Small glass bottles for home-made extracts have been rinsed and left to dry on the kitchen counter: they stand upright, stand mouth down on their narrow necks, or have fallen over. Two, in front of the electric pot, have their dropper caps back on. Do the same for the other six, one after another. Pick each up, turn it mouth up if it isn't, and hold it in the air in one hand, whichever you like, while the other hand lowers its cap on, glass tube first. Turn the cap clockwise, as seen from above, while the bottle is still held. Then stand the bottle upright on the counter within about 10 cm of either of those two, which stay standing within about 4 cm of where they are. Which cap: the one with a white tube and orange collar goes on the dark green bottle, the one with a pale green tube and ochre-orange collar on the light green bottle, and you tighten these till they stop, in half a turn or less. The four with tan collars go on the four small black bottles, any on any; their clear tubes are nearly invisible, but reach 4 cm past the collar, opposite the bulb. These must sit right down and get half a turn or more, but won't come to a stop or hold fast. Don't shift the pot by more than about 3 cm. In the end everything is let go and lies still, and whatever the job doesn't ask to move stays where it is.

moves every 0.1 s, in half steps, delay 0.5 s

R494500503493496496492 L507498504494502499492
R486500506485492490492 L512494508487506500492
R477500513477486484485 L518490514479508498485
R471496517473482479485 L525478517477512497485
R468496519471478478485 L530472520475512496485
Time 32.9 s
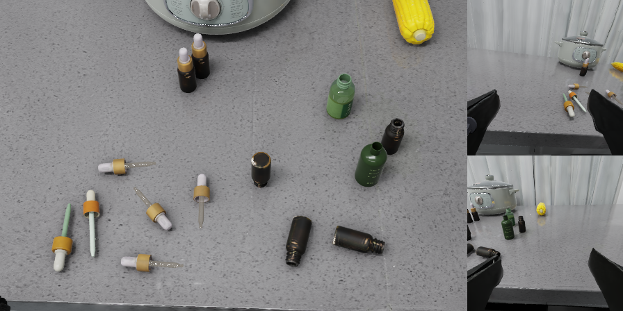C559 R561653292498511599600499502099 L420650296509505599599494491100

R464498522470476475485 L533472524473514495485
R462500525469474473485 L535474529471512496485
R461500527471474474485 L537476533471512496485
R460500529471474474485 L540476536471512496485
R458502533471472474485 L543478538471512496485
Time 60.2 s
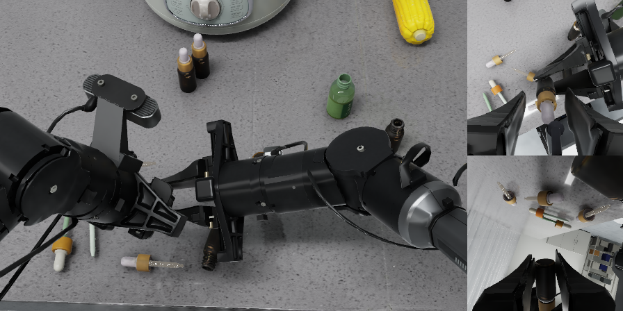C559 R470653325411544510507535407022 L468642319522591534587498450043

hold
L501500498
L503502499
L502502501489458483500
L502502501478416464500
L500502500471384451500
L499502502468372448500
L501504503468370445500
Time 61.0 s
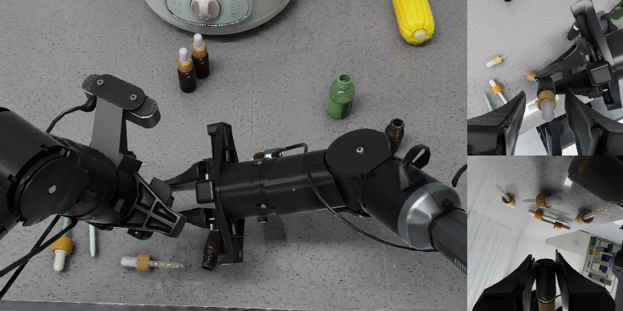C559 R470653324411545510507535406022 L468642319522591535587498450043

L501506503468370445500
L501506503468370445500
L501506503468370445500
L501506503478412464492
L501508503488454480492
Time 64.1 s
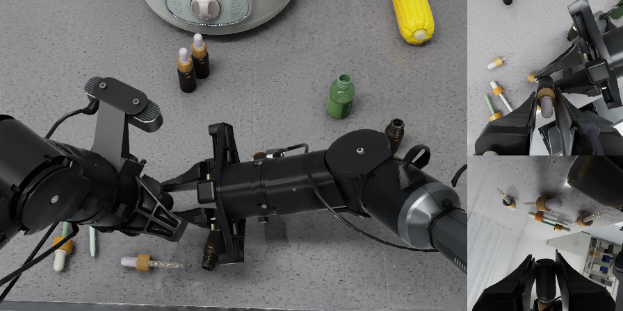C559 R470654325412546511506534406022 L468642319522590537581504442018

L502508501525618551490
L504508502525616551490
L504510502527616552490
L504510502527618552490
L503510499517580536490
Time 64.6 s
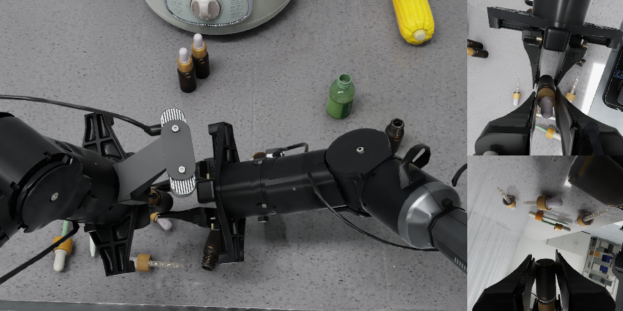C559 R470654325412545511507534406022 L467642319522590537507536407018

L503510499506542519490
L503510499499514506490
L503510499496504503490
L502510501
L503510499
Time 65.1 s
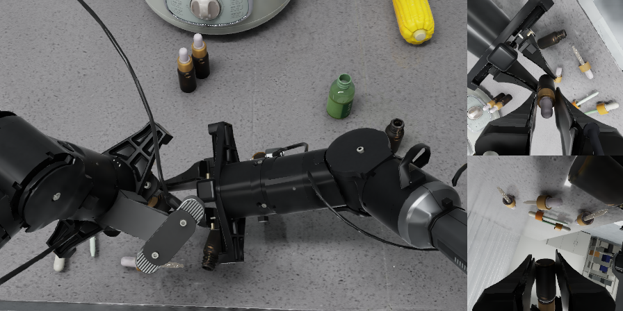C559 R470654325412545510507534406022 L467642320522590537428540444018

L502510501
L502510501
L501508498
L501508498
L501508498
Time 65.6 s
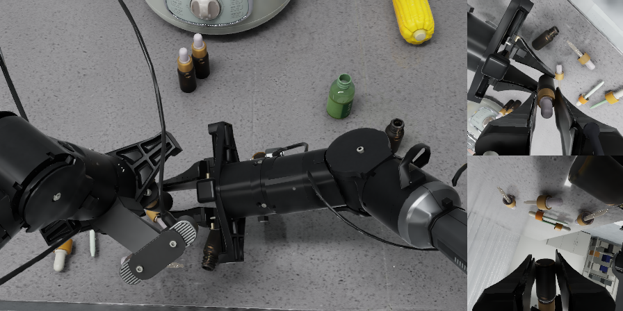C559 R470654325412545511507535406022 L467642320521590537420538454018

L501508498497500501524
L501508498497500501524
L501504498497500501516
R507514513 L501492498
R510516516500506496490 L501488498
R511516514500506496490 L501488498
R509516514 L501488498
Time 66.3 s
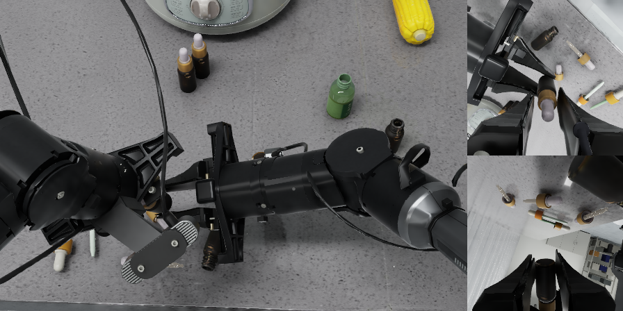C559 R469653324411545509508535407022 L467643320520591536419536454033

R508514511 L499490497491462482500
R504512505 L499492497482422466500
R504510502 L498494499474392455500
R503508499 L500496500470382449500
R501506498 L500496500470378449500
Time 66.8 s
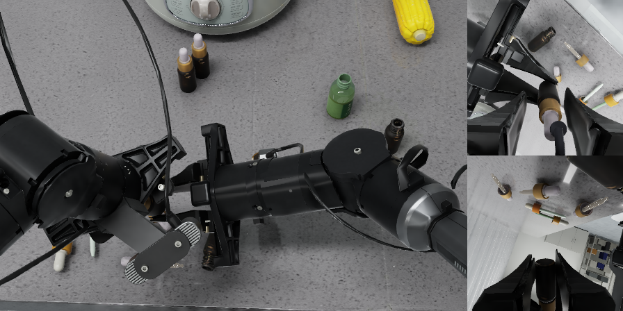C559 R469652323411544509508535407022 L467644320520592535419535453041

R501504498 L499496502470378449500
L501496503474424455500
L504496502482468461500
L506496501490504463500
L510498503493516461500
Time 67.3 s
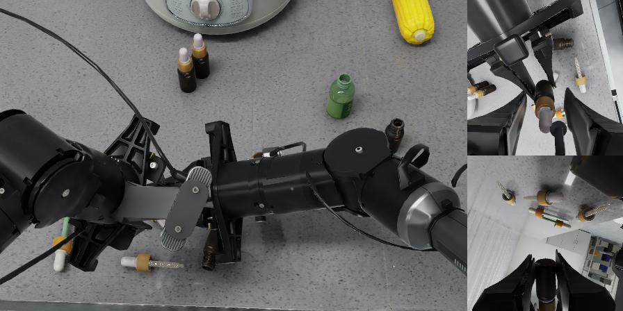C559 R469653324411545510507535407022 L468644319520592534466540415041

L512496504499518459500
L513494505502518456500
L514492503506514454500
L514492503509512453500
L516492504511508452495
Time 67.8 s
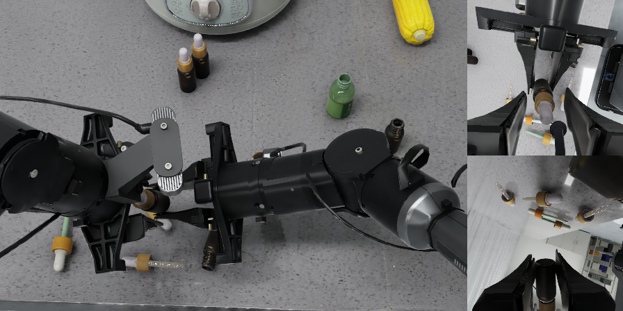C559 R469653324411545510507535407022 L467644319532590528511526404041

L515490506513504453495
L513488505516500456500
L513488505515496458500
L512488504508496471500
L510488503504498479500
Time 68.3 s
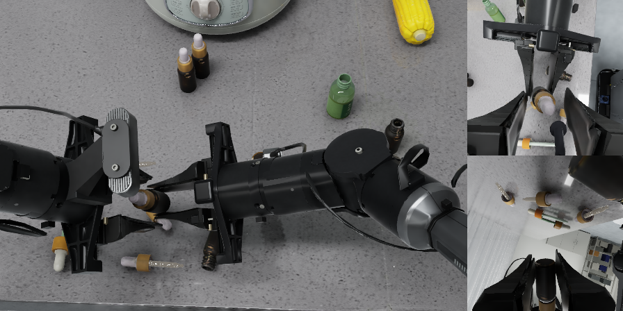C559 R469653324411545510507535407022 L468644319559577524507525403040

L509490500498498486500
L508492497497498489500
L508492497494498490500
L509492496494498490500
L508494497496498491500
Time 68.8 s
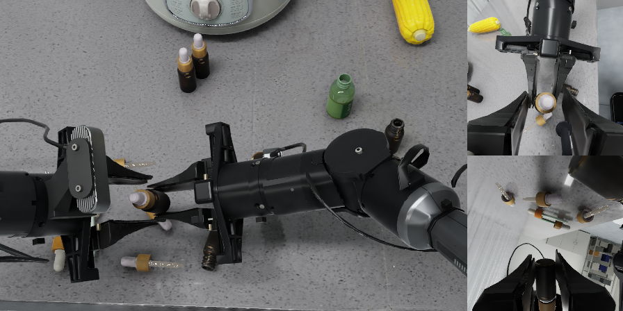C559 R469653324411545510507535407022 L469644320574560531512533407037

L505498498497500494500
hold
hold
hold
L502502496
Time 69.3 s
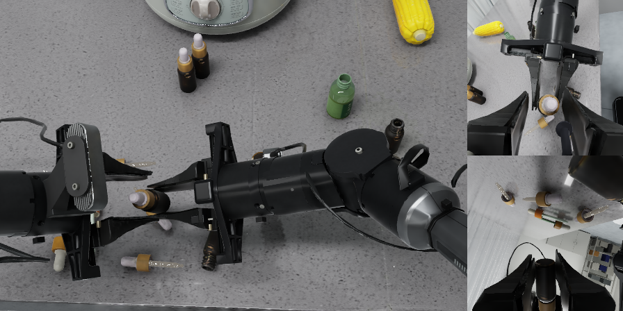C559 R469653324411545510507535407022 L469643320575558532514533407037

L502502496
hold
hold
hold
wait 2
L501508503
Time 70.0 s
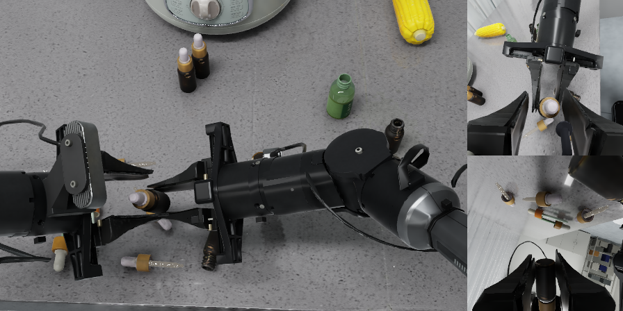C559 R469653324411545510507535407022 L470642320576556532516532407037

L503514504
L503516506
L503516508503498499500
L500512509
L501508507
L501504507503498499492
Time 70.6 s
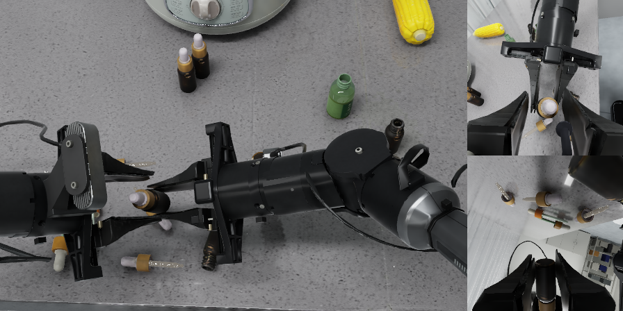C559 R469653324411545510507535407022 L470643320576557531515532406037

L500502504503498499492
L501502503500498500485
L500502504500498500485
L500500504500498500486
L499500502502500501487
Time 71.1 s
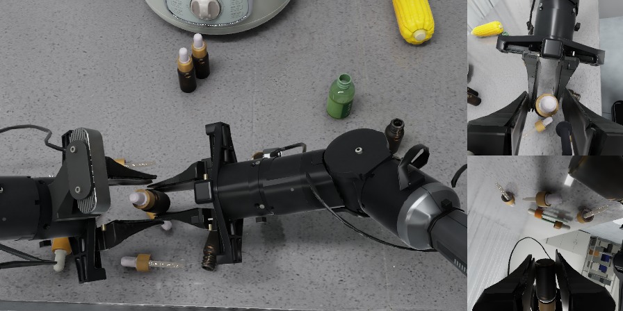C559 R469653324411545510507535407022 L470646320577556531515532406035

L499500502502500501492
L499500502500500500492
R500500500500500500516 L499500502500498500492
R500500500500500500516
R500500500500500500511
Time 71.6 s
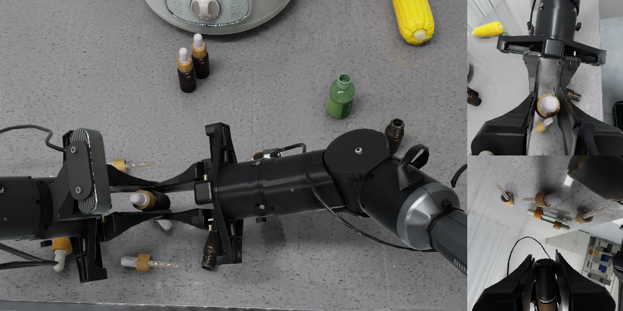C559 R469653324411545510507535407022 L470646321577556532515532407022

hold
hold
hold
R520496501 L496482503497500501490
R539492502 L491464509495496502490
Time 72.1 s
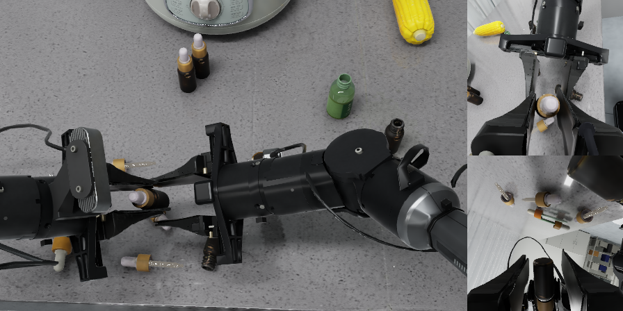C559 R470653324411545510507535407036 L470646321576556533516533407022

R544466502 L488470537487490504490
R534440500503496499500 L484486562481486506490
R520442497 L485500555484488505490
R513438500507498499500 L484504562486486506490
R512436504513500497500 L484502570485482508490
R512434508515502497500 L484500575485480508490
R511442513518504496506 L481500580486478506490
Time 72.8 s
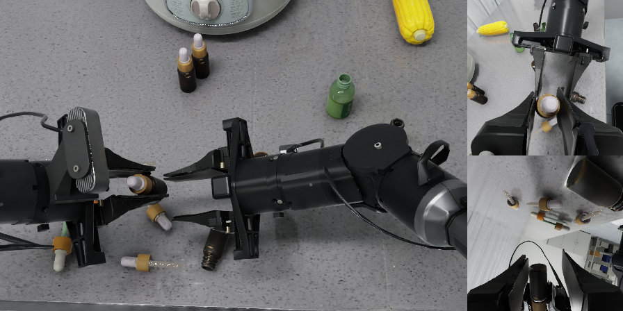C559 R475652325412546510507534406036 L469642325575557533518529406022

R514452516521506495506 L479500584487478507490
R515460519525508495500 L478496586490476506490
R514468525529510492500 L476494586492476507490
R516474531533510492500 L475492588492474507490
R515482532535510493500 L475488588495474506490
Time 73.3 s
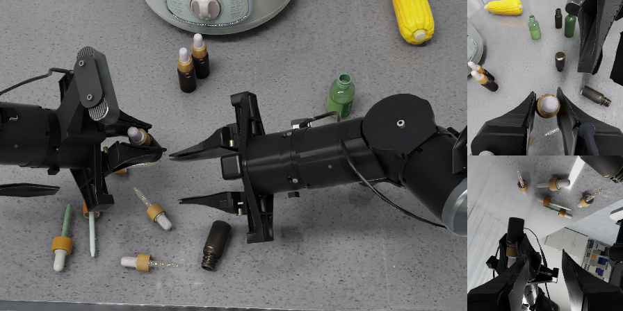C559 R477640325412547511509539408038 L468645339569564532528518406022

R513486531536508491500 L475484588497474505490
R514494530534508491500 L474482590499472506490
R515498528532508490500 L472478589502472505490
R518500530536508487500 L472474589504472505490
R520500531539510486500 L471470591507470504490
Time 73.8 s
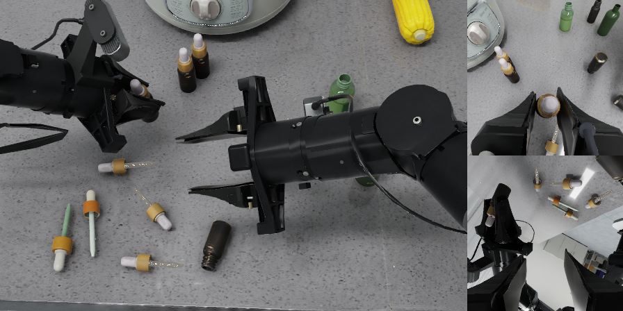C559 R480635326415549519511551415042 L466649356562571533541507409022

R518500527534508486500 L473464578509474505490
R521504529537508485500 L472462580514472503490
R526506532541508481500 L471458586517470502490
R532508534545510478500 L471462582518470500490
R534506535546510476500 L471466573518472500490
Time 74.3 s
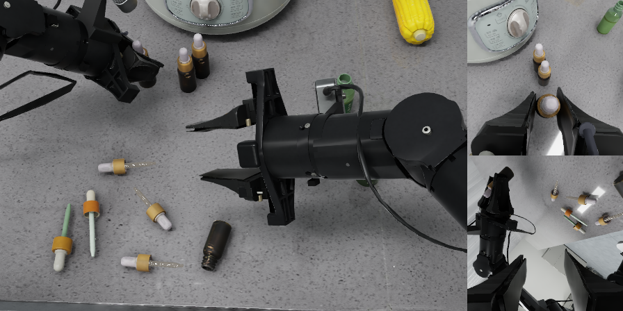C559 R483634330418549529513566426042 L464653373555576536554501416022

R536506534547510475500 L474472550519480503490
R537506533548508473500 L477472535521486504490
R540504532547508470500 L479462527523490503490
R542504533545508469500 L481456524525492504490
R543502531545510469500 L484446523525494504490
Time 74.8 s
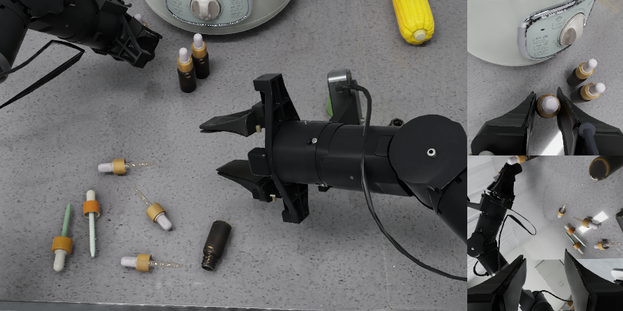C559 R487636332424550541520579442042 L462659388548577542567499426022

R545502530544510467500 L485440521524494501490
R546502528544510467500 L484440519521494502514
R548500529543508464500 L485440517521494502513
R551500528543508461500 L486440515521496504509
R551498528542510463500 L486434518523496503500
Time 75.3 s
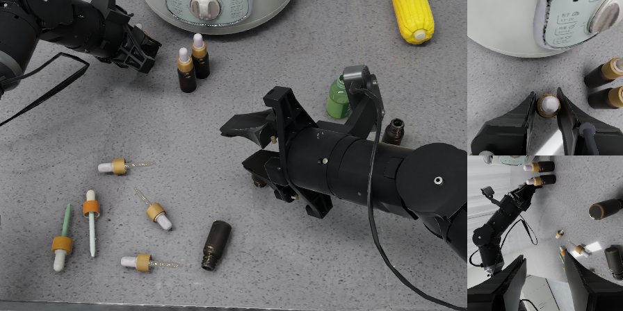C559 R493639335432549554533587463042 L460667391545578543571498430022

R552498525543508459500 L478412511523494503500
R552496525542508458500 L473402500520496501500
R553494523541510460500 L464400482512496502500
R553492523538510461500 L457406469507494504500
R543490522533508467500 L465428471503496504500
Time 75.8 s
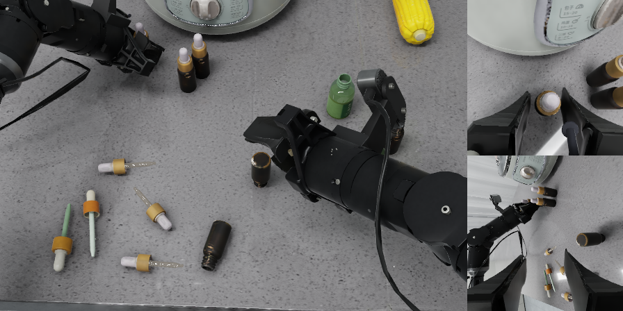C559 R500641336442548565550585482042 L460668391545578544571498430033

R544488523534508464500 L474452459495484504492
R550488521536508460500 L477474448487472507492
R557488520539508455500 L480490438483462507490
R558488519537510454500 L486496439485458508494
R560488520537512454500 L486504439486458506500
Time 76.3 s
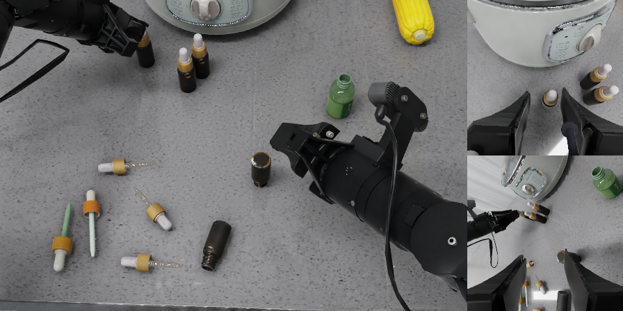C559 R507642337452547575567575496042 L456653390544575550572504431033

R562490519535512453500 L483508442485458508500
R562492519535514450500 L478512442485458508500
R563494517535512450500 L478514442485458508500
R564496515534512448500 L477520436484458510500
R562498514533514449500 L476524434483460511500
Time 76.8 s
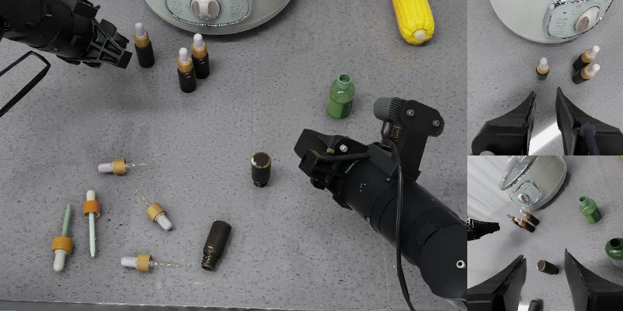C559 R515643337462544581581558507042 L453651377531583547584498447021

R562502516532512447500 L474530428480460512500
R562508516532512447500 L473532425480460512500
R553522516533510449500 L471536425479460514500
R541532517533506454500 L471536429481464515500
R526520516531504466500 L475528449486472515500
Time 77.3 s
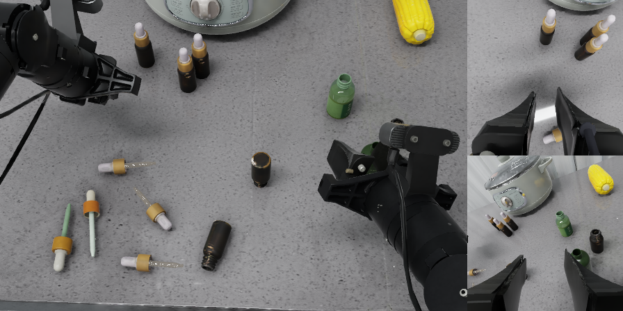C559 R524647336477541588594534509042 L451655363516590541596495473021

R504510513529496479500 L475522460488480514500
R494502512527494487500 L475520469491484513500
R487498511525492490500 L475520474491488513500
R486494511526490493500 L475518478491490513500
R485488512525490495500 L476516481493492514500
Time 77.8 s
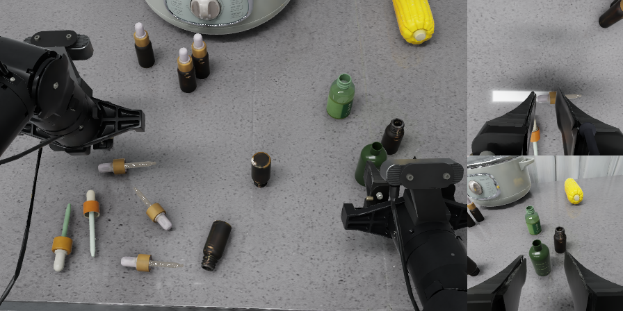C559 R535657335493538592600507505042 L449660348505595530600495500021

R483482511525490495500 L477516484493494514500
R483480511525492495500 L477516484493494514500
R483478511525492495500 L477516484493494514500
R483478511524492497500 L477516484493494514500
R483476511524490497500 L476516485494496515500
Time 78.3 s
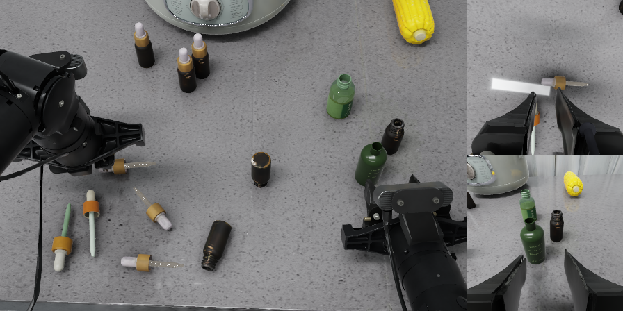C559 R535665334493537593600502507042 L449662342501597525599496511021

R484470514524490497500 L476514490494498515500
R484466514524492497500 L477512493494500515500
R486464515524492497500 L478512495496500516500
R488464514524494497500 L477512497497502514500
R488462514524494497500 L479510498497502514500
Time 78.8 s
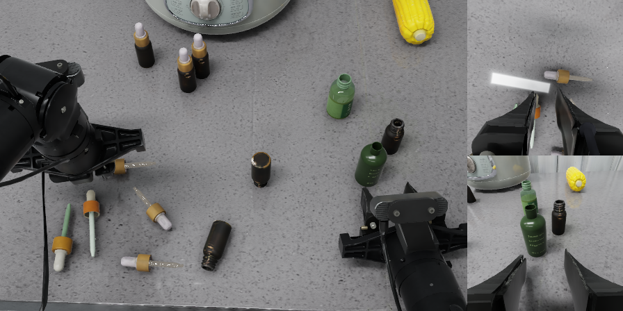C559 R535668334492537593600502508042 L449663340500597523599496516021

R491464513524496497500 L481510497496500512500
R493468510521496498500 L488510498496500507500
R498472508516498499500 L494508499
R499478506511500501500 L497508501
R500486504506502501500 L498506499
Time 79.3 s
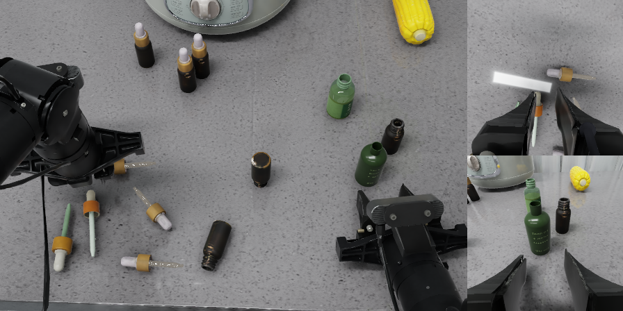C559 R534669334489535593599502511042 L448663339498597522599498516021

R501490503
R504492502
R504496502
R504496502
hold
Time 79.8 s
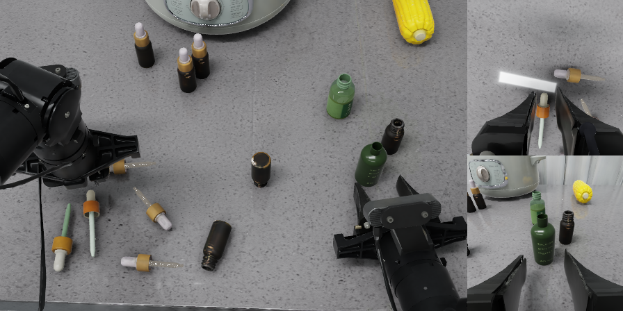C559 R532666335488528595599499513042 L446664339495598521599502516021

hold
hold
hold
hold
hold
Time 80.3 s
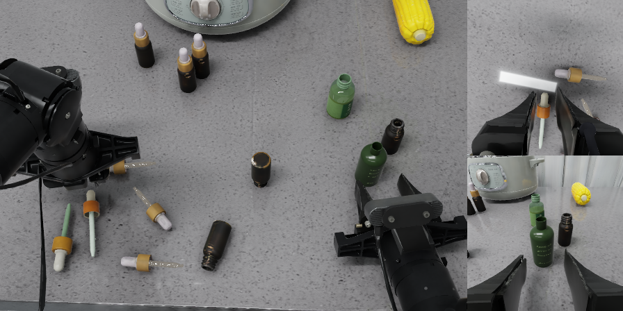C559 R533665335488527596599500512042 L446664339494598521599502516021

hold
hold
hold
hold
R495508511 L500514500499500502500
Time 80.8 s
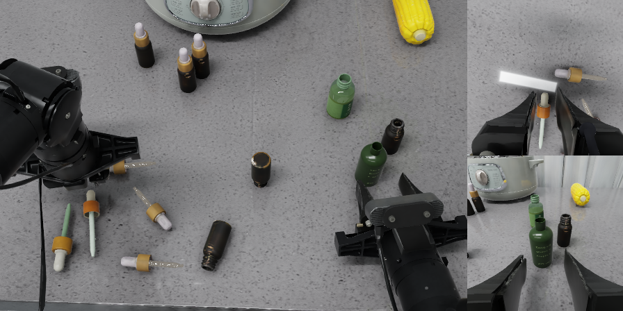C559 R533665335489527596599499512042 L446664339494598521599502516021

R492514520 L500526500496502503500
R491518522 L501528503
R493516521 L502526505497502501500
R497512519 L503520506
R499508520 L502518505
R501506516 L502516505500502500500
R501506516 L502514505
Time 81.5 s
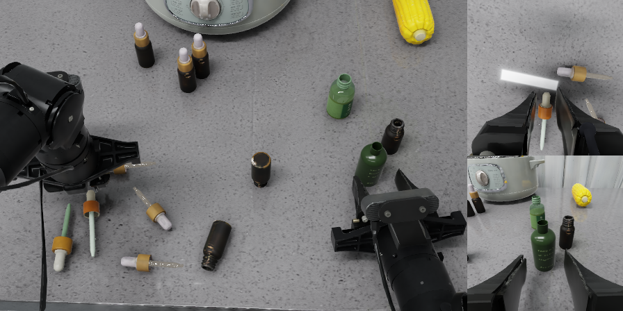C559 R532665337489527596599500512042 L445667338493598518599504516021

R502506517 L503516504
R502506517 L501514503500502500500
R503502513 L501508503
R503500508 L502502505
R503498504 L502500505
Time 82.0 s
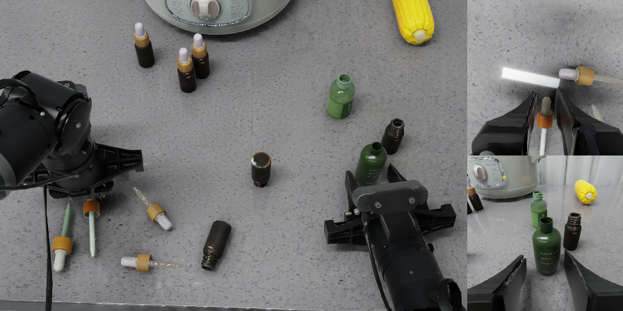C559 R531668340488528595599499512042 L445671338493598516599505515021

R503498504 L502498505
R503500504 L503498504
R504500502
R504498502
hold
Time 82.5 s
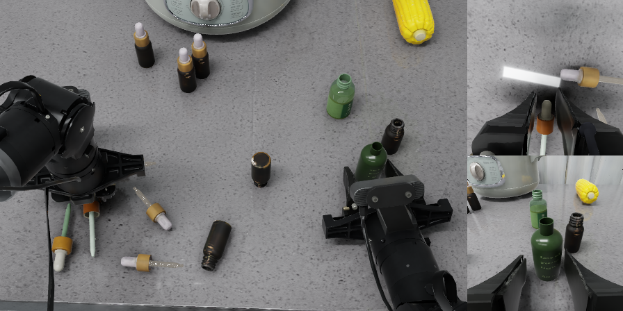C559 R530669342488528595599499512042 L445674338492599515599506515021

hold
hold
hold
R500502500500500500492 L500498500500500500492
R500502500500500500492 L500498500500500500492
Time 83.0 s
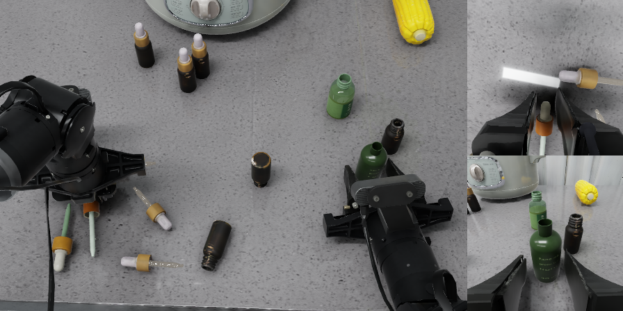C559 R531669343488527596599500512042 L446674338493598516599505514021

R500502500500500500485 L500498500500500500489
R501502498500500500485 L500498500500500500491
R501502498500500500485 L500498500500500500493
R501500498500500500492
R501500498500500500492
R501502498500500500492
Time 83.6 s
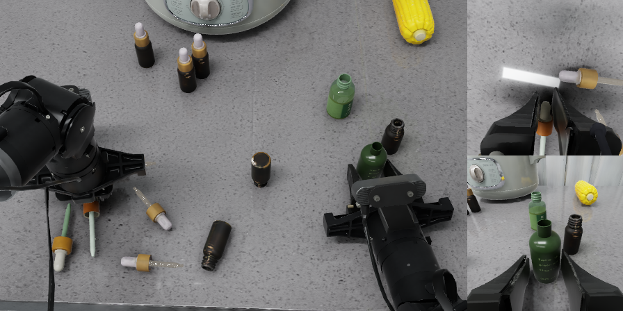C559 R531668343488527596599500512033 L446674338493598516599505514011

hold
R500478500 L500484500
R497454501 L500466500
R473434504502486501490 L497454501504504500497
R450424510503476504490 L496448498507506499497
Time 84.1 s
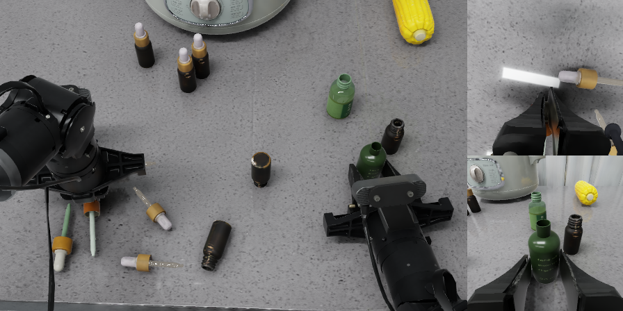C559 R531668343488527596599500512031 L446674338493598516599505514003

R431426512503468506490 L497448501513510497497
R421432509503462504490 L498448504515512497497
R434446506503470504490 L498460504513510496497
R433448508504470502490 L499464506515510497497
R428446508504468502490 L500466509519512494497
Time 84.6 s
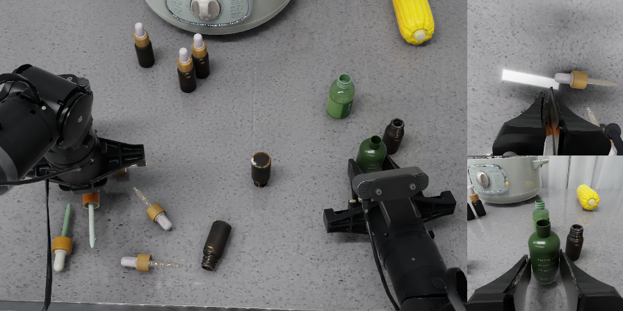C559 R529663343485527595599500516031 L446669340493598518599504513003

R435446509505472503490 L500472509517512493497
R431448507505470503490 L501472512519514494497
R426450509504470502490 L503470513520514492497
R430456509504472502490 L505472512520512492497
R427462505502472501490 L507468513521512490497
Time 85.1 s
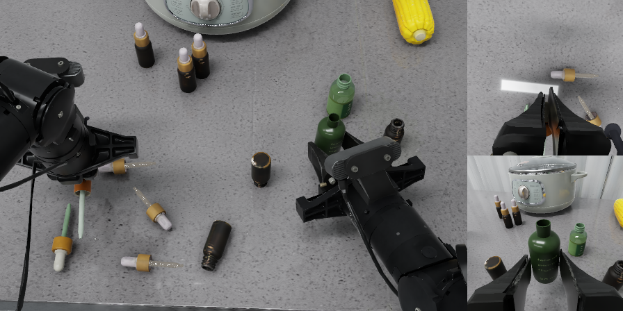C559 R515654344463527589593502538031 L446660340497596526600502505003

R420466502501470503490 L507466513522512491497
R426468500501472503490 L507468513521512490497
R420468497501470503490 L508466515522512491497
R415468494501470503490 L510462516523514490497
R426468496500474504490 L510466516522512491497
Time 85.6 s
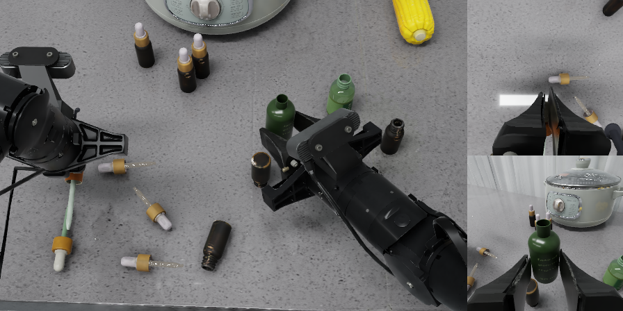C559 R501647345444525579582501557031 L445655341502593537600500496003

R424470495500472504490 L510460516525512490497
R418468494500470504490 L511458517528512490497
R433468495502476505490 L510462519523510490497
R437470497502478505490 L510462519523512490497
R440468498502480505490 L510464519524510492497
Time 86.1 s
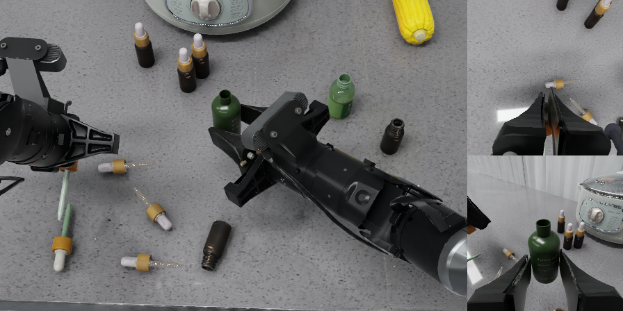C559 R486645345428527564567500574031 L446649341508588546599498487003

R445468503502482505490 L510464519524510492497
R460466504502490505490 L510470519521506490497
R468466506502492505490 L510472519520506492497
R473466509501496507490 L509472518520504492497
R475464510501498507490 L509472518520504492497
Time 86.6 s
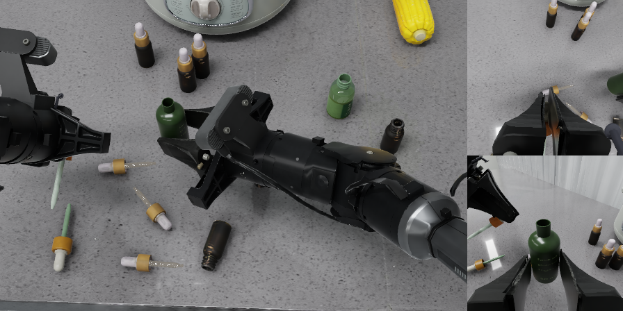C559 R472646343416528546548499588031 L446643342515582555597497478003

R478464511503500508490 L509474518518504491497
R480462512503502508490 L509476518516502490497
R482460513503502508490 L509476518515502492497
R481458515503502508490 L509474518517502493497
R483456516503504508490 L509476518515502492497
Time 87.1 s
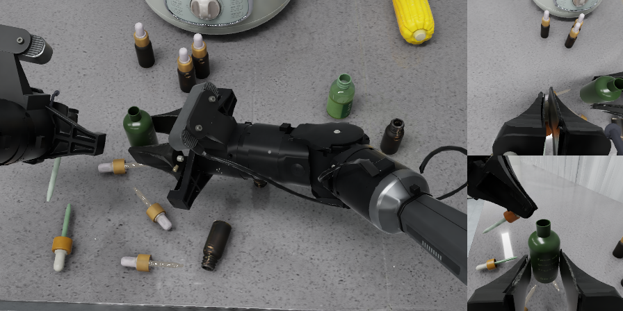C559 R464648342410530533534500594031 L446640342519578560596499472003

R489454517503508508490 L509478518515500492497
R495454518502512510490 L509482518514498491497
R497452519503514511490 L506482519512498490497
R498450521503514511490 L506482519511498492497
R498452521503514511490 L507482517511498492497
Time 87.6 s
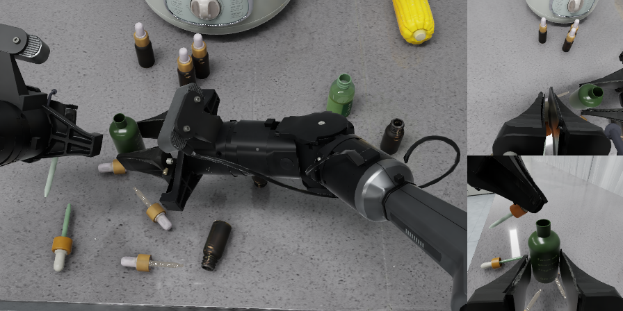C559 R460649341408531525526500597031 L446638343521575563595500469003

R499456520502514510490 L506484514510498494497
R501462516503512508490 L505490512507498495497
R502474510502508505490 L503494506
R502486505
R501496503
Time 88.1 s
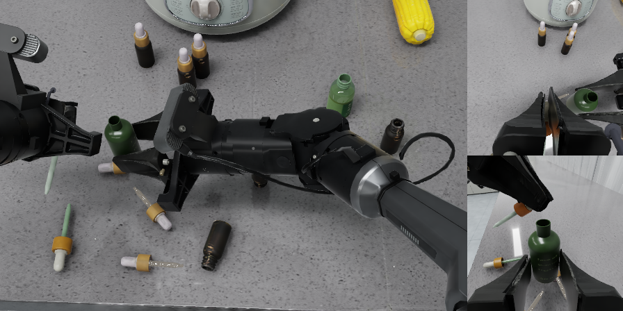C559 R459649341408531523524500597031 L447637343522573564595500468003

hold
hold
hold
L488500480498500499537
L477498461498498499537
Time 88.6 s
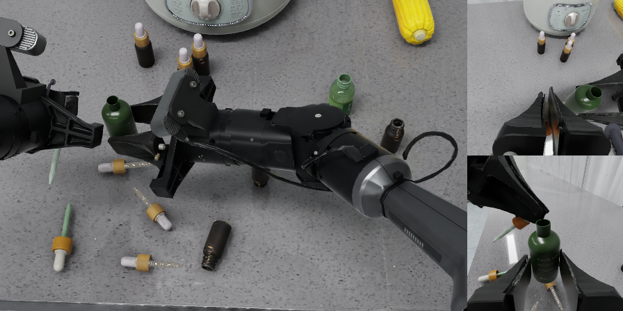C559 R459644343408527529530500595031 L447636345523570567595499469003

L468496441500498500526
L467498433499498502506
L470504440
L476510450495500504500
L481514459494500503500
